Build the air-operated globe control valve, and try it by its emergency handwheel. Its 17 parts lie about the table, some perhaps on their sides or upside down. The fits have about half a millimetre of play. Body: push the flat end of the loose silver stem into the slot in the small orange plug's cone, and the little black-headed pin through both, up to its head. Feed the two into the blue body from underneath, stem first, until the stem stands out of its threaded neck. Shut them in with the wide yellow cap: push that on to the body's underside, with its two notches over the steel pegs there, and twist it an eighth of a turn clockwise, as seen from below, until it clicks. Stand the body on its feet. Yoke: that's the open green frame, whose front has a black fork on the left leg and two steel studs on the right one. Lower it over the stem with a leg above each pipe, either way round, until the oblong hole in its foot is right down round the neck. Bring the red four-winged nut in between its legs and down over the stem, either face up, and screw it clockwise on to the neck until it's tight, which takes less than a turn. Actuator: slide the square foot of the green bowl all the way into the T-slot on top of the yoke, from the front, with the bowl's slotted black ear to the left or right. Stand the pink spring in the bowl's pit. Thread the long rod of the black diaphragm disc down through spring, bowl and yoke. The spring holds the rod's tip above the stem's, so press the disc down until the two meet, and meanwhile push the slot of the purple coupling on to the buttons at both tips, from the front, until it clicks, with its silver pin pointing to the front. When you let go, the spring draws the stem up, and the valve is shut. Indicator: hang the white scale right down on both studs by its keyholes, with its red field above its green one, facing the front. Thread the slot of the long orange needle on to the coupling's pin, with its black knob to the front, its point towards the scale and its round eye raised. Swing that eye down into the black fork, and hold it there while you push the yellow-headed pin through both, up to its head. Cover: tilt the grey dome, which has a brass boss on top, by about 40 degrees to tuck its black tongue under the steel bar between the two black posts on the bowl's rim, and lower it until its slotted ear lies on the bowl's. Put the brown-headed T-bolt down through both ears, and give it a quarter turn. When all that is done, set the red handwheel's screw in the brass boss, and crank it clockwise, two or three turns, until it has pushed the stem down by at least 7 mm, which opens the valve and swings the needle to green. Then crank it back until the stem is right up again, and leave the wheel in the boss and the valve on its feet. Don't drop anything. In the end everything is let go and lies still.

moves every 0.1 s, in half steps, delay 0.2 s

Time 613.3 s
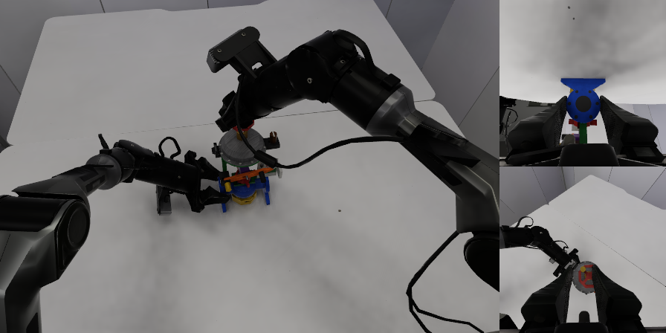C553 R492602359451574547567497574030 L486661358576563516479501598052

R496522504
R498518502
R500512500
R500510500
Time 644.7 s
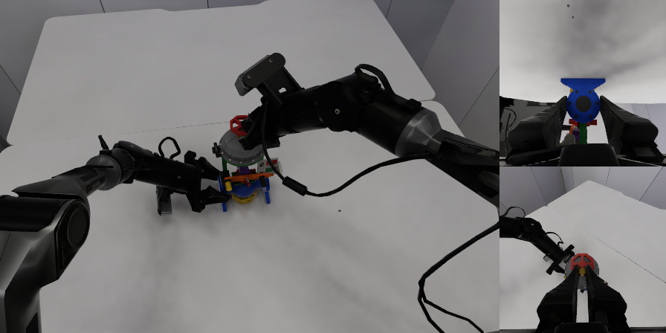C553 R499610359446568550567499574009 L486661358576563517478500598052

hold
R496500498
R494500495
R491502493
R488502495
R488500497
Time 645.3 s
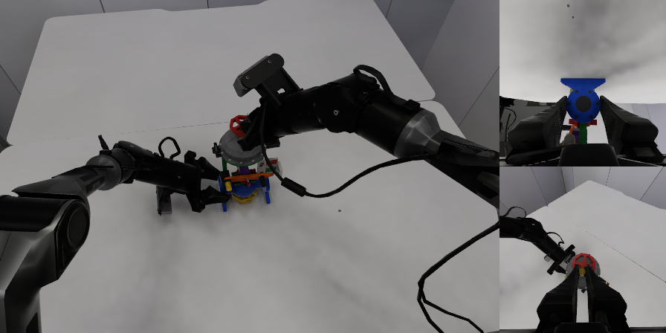C553 R498610358446568550567499574009 L486661358576563517478500598052

R486500499
R484500500
R482500502
R486500503
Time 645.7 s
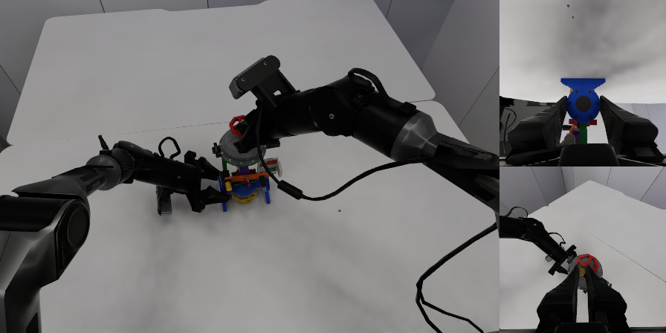C553 R497610357446568550567498574009 L486661358576563517478500598052

R493500505
R496500504
R498500504
R498500504
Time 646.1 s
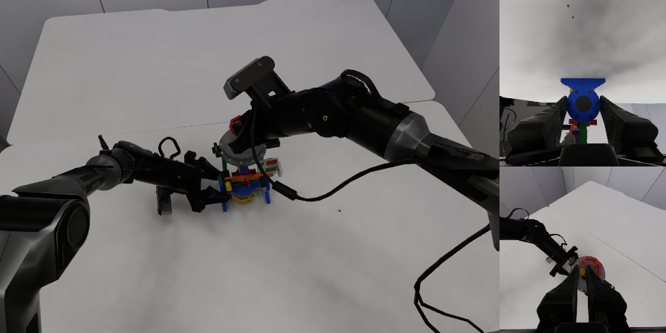C553 R495610357446568550567498574009 L486661358576563517478500598052

R498500504
hold
hold
hold
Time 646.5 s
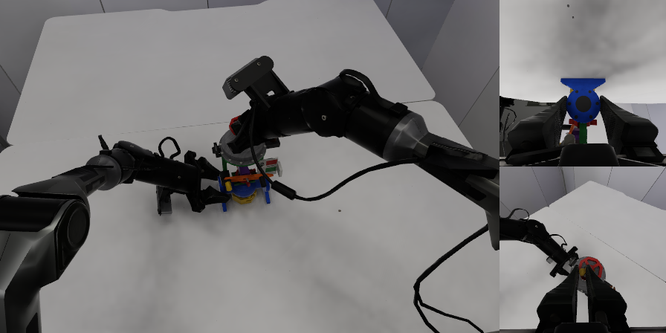C553 R495610357446568550567499574009 L486661358576563517478500598052

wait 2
R506500501
R512498499
R514498499
R520498500
R524498502
R520498504
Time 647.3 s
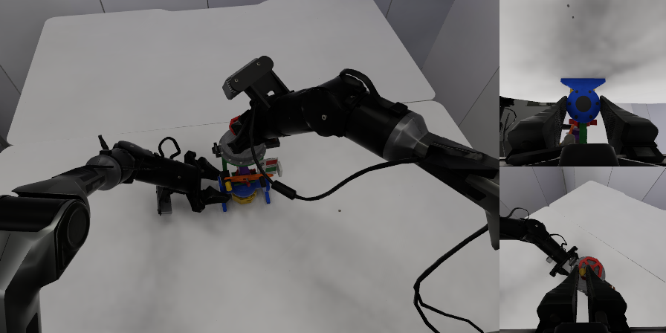C553 R496610357446568550567498575009 L486661358576563517478500598052

R519498506
R521498508
R519498508
R517498510
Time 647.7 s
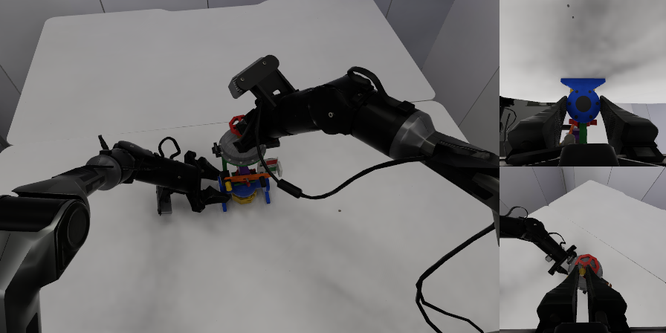C553 R497610358446568550567498575009 L486661358576563517478500598052

R515498510
R513498509
R513498511
R509500513
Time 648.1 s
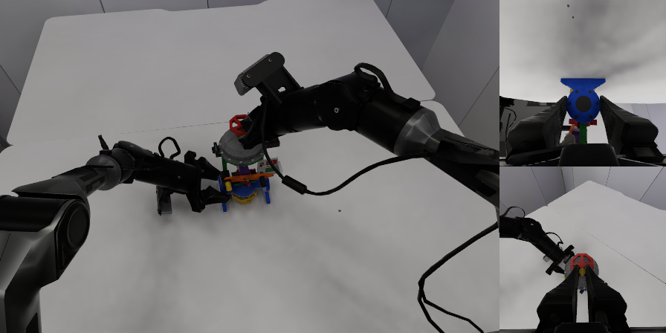C553 R500610360446568550567498574009 L486661358576563517478500598052

R507500511
R507500513
R505500515
R505498513
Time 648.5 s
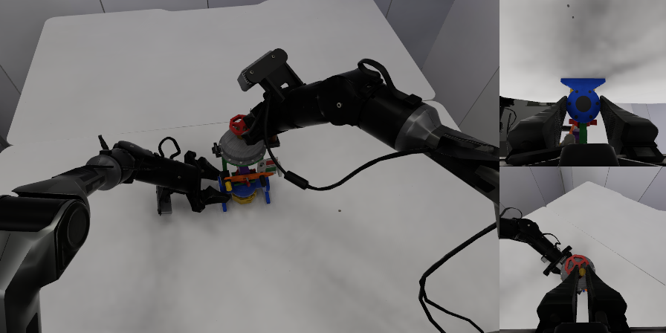C553 R500609361446568550567498574009 L486661358576563517478500598052

R501498512
R499500514
R501500512
R499500512
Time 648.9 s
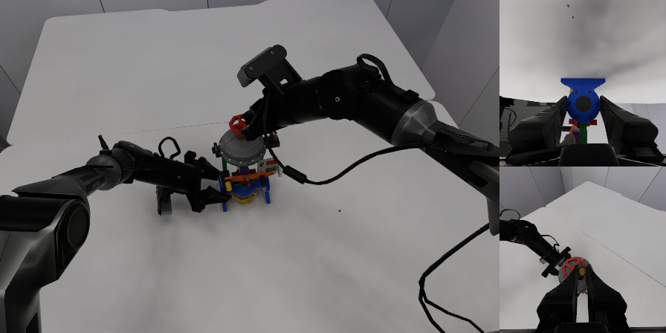C553 R500609363446568550567498574009 L486661358576563517478500598052

R497500512
R497500510
R495500508
R493498509
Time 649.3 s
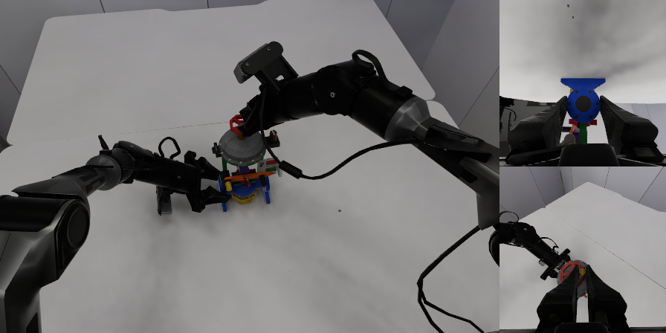C553 R498609365446568550567498575009 L486661358576563517478500598052

R493498507
R491500505
R488498503
R490500503
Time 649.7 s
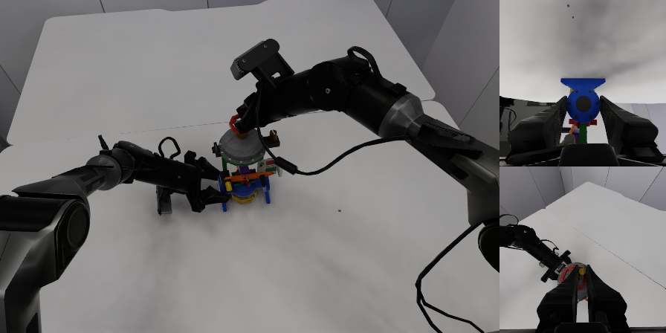C553 R497609366446568549567500574009 L486661358576563517478500598052

R490500501
R488498499
R490498499
R488500497
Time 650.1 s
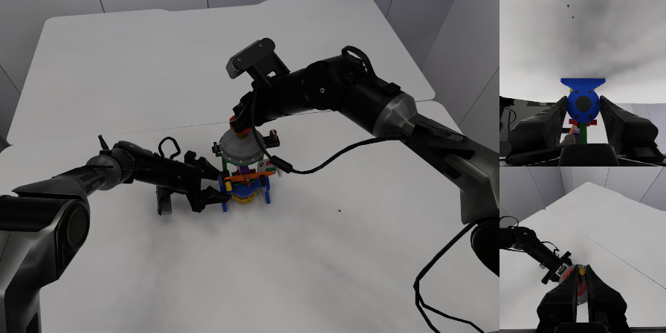C553 R495609366446568549567499574009 L486661358576563517478500598052

R489498493
R489498493
R489498491
R489500489
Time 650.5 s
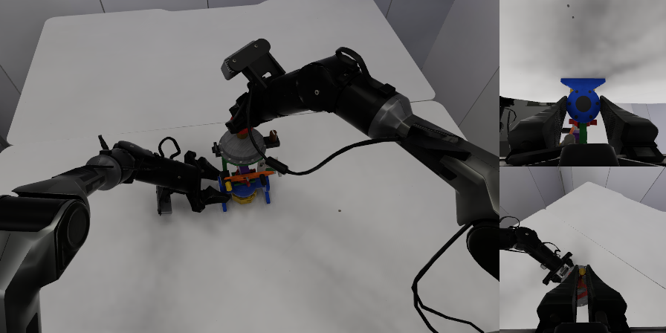C553 R494609366446568549567499574009 L486661358576563517478500598052

R491500491
R493498487
R493498485
R493498485500500502491
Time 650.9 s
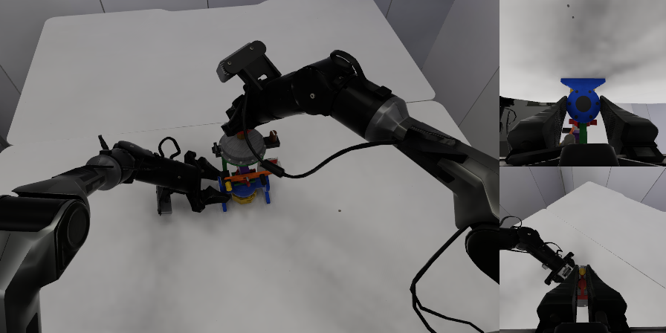C553 R493609364447569550567499574009 L486661358576563517478500598052

R496498481
R498498480
R500498482
R504498482
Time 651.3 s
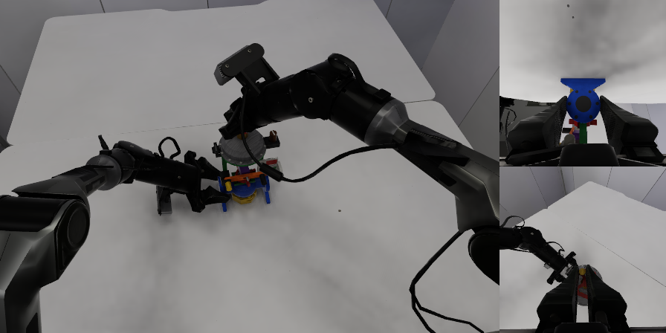C553 R492609363446568549567499574009 L486661358576563517478500598052

R506498483
R505498486
R507498487
R511498487
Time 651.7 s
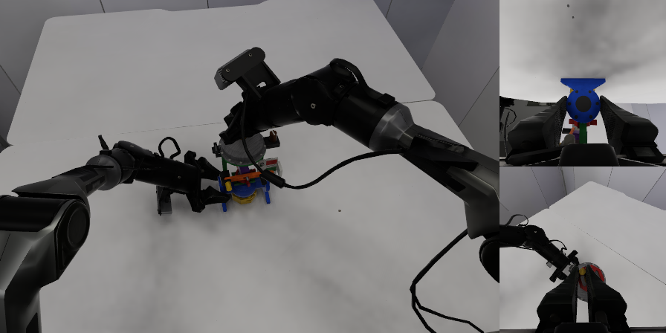C553 R492609360446568549567500574009 L486661358576563517478500598052

R511498489
R513498489
R515498492
R513498491
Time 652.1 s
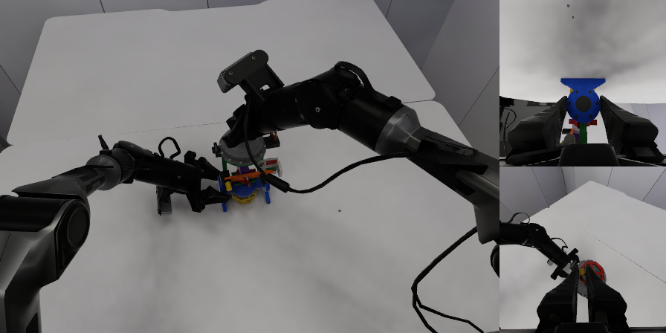C553 R493609359446568549567499574009 L486661358576563517478500598052

R507500495
R504500496
R504500496
R504500496
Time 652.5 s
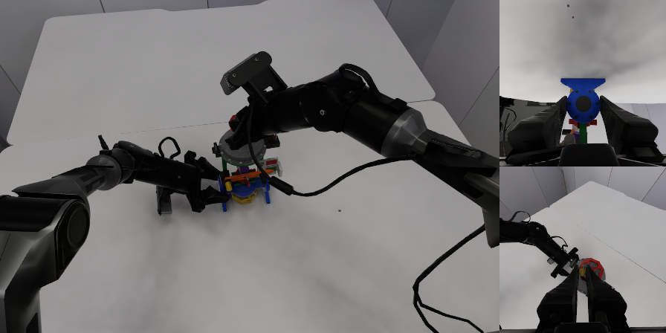C553 R494608358446568549567499574009 L486661358576563517478500598052

R504500496
R504500498
R502500498
hold
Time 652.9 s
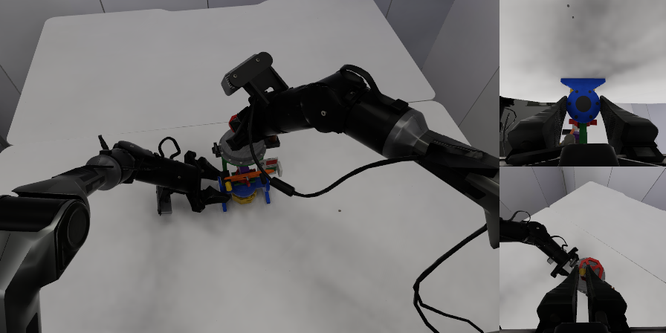C553 R495609357446568550567499574009 L486661358576563517478500598052

hold
R506498499
R512498499
R514498499
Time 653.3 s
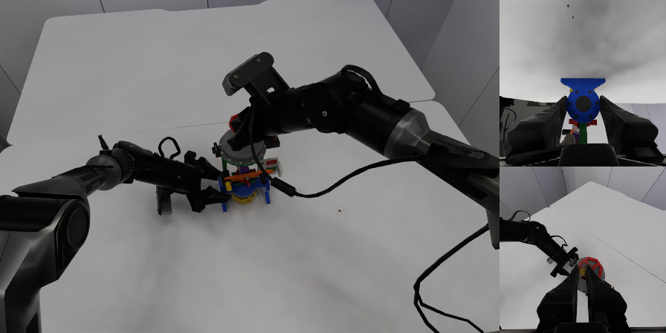C553 R495608357446568550567499574009 L486661358576563517478500598052

R514500501
R514500503
R512500503
R512500505
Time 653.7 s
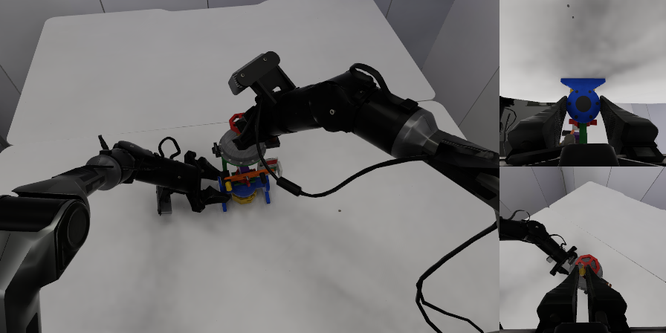C553 R497608357446568550567499574009 L486661358576563517478500598052

R513500509
R511500507
R511498509
R511498511
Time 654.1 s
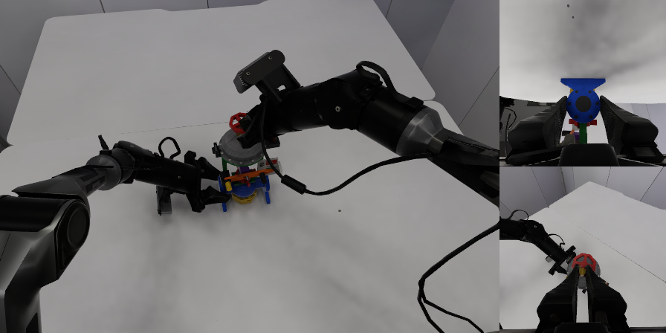C553 R499608358446568549567500574009 L486661358576563517478500598052

R509500511
R509500513
R506500517
R504500517
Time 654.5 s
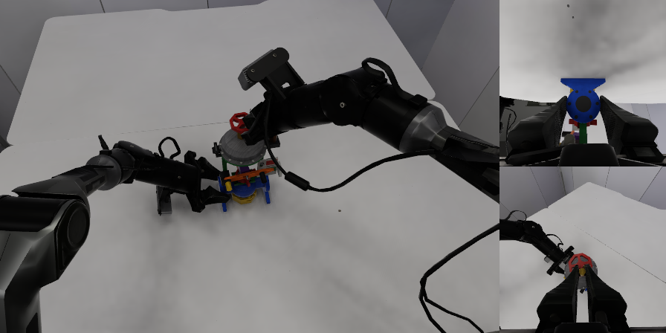C553 R500608360445567550567500574009 L486661358576563517478500598052

R502500516
R502500518
R500500516
R498500516
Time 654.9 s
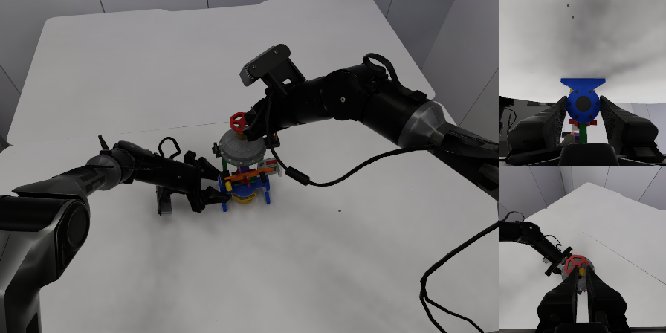C553 R501608362445567550567500574009 L486661358576563517478500598052

R496500518
R496500516
R494500515
R492500515
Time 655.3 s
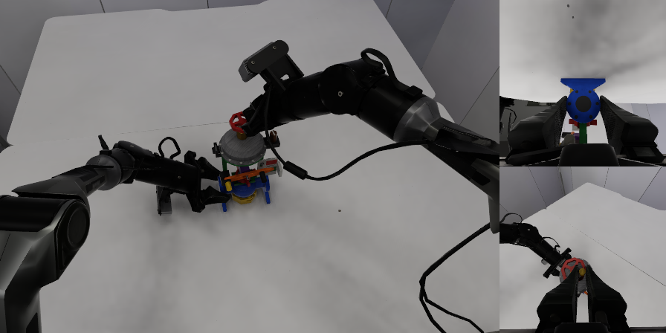C553 R500608364445568549567500574009 L486661358576563517478500598052

R493500513
R491500511
R489500511
R489500509
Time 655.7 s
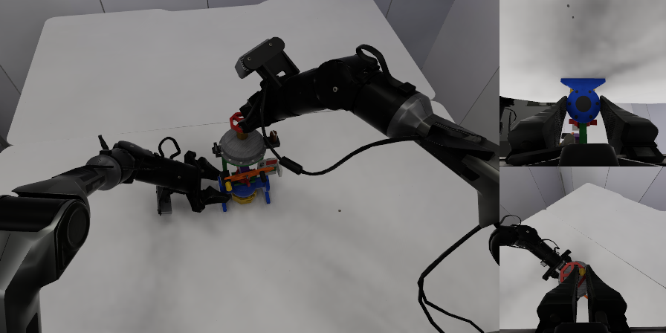C553 R499608365445568549567500574009 L486661358576563517478500598052

R487498507
R485498507
R487498505
R486498503
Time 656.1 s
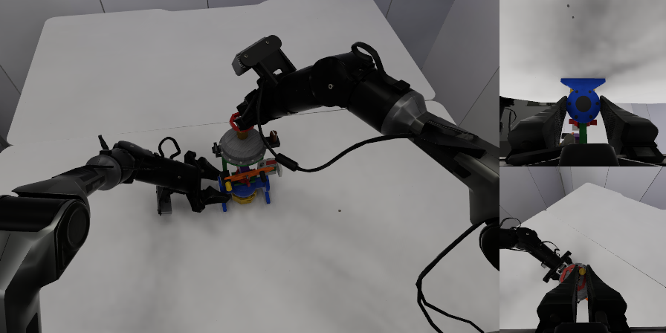C553 R497608366445568549567502574009 L486661358576563517478500598052

R484498500
R486498501
R486498497
R486498495
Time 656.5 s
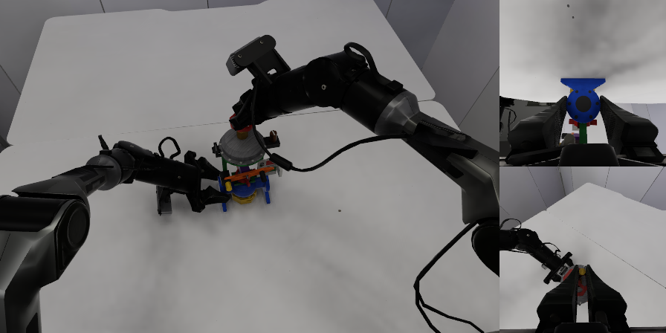C553 R495608366445568549567501574009 L486661358576563517478500598052

R486498495
R485498492
R485498490
R487498491
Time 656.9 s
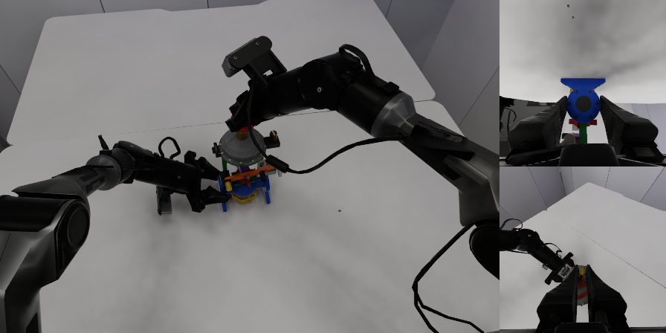C553 R494607365446568549567501574009 L486661358576563517478500598052

R487498487
R490498483
R492498485
R494498483
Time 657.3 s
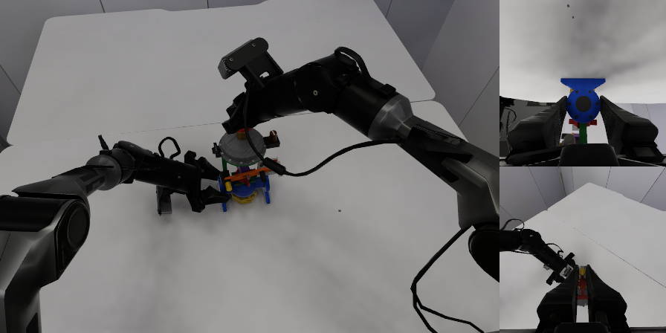C553 R493607364446568549567500574009 L486661358576563517478500598052

R496500481
R498498484
R502498484
R506500485
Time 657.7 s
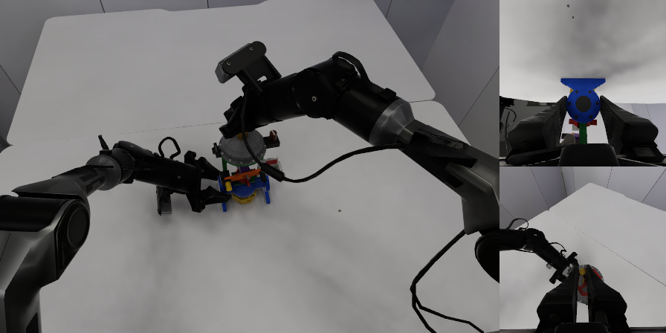C553 R492607361445568549567501574009 L486661358576563517478500598052

R503500488
R507498491
R509498491
R507500493
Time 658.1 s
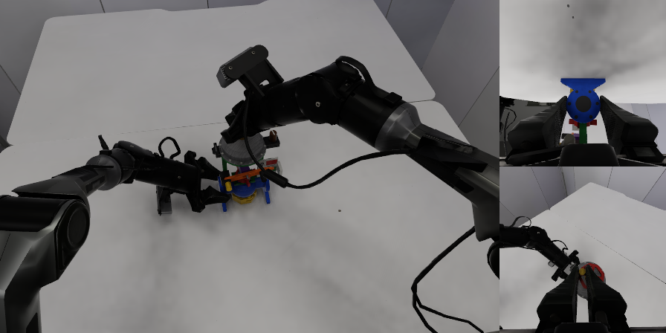C553 R493607359445568549567501574009 L486661358576563517478500598052

R511500495
R512500497
R512500497
R508500499
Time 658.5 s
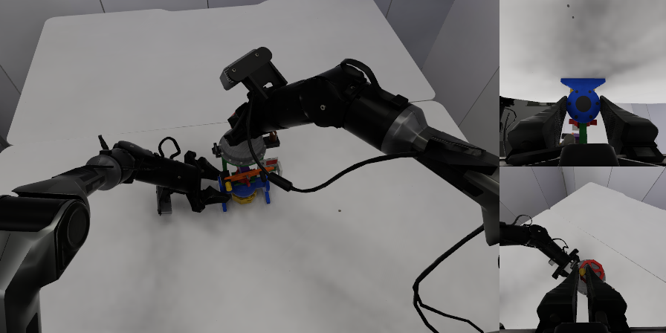C553 R494607358446568549567500574009 L486661358576563517478500598052

R504500500
hold
hold
R502500502500500498519
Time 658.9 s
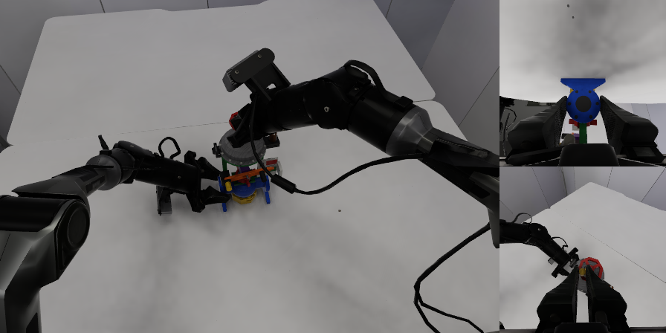C553 R495607357446568549567500574009 L486661358576563517478500598052

R502500502500500498519
R502498502500500500514
R500496502
R500496504
R498496502
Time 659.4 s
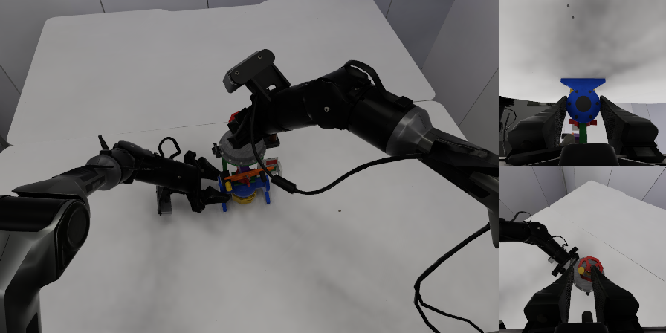C553 R495608357446569549567500574027 L486661358576563517478500598052

R498494502
R498496502
R498496502
R500496502
R498496502
R498496502
R500496502
R498496502
R500496502
R500496502
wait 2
R509472491 L500500500500500500518
R520448480 L500500500500500500518
R536434466 L500500500500500500514
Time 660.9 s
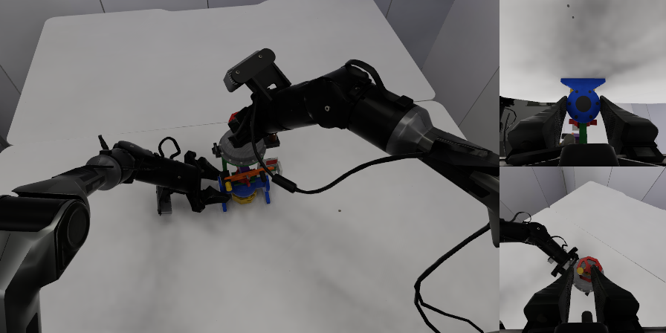C553 R495607358446568549567499574027 L486661358576563517478500598053

R547430455 L501488510
R536456466 L479474510506496497500
R522486478 L457470506506496497500
R513508487495502493500 L449468503504496496500
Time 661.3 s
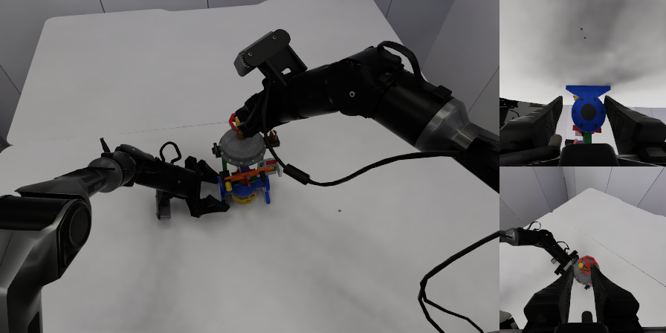C553 R500596354445566550567499575027 L486664356575565514480502598068

R509514489495502493500 L451464503504496496500
R509512491494500495500 L464464500
R507508493 L472466499
R503502494 L478470500
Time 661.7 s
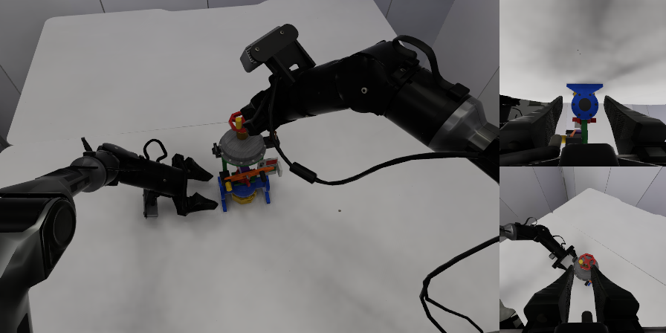C553 R501595352446568550567500574027 L478660356576563516479501598068

L482474500
L482476500
L484478500
L482478500
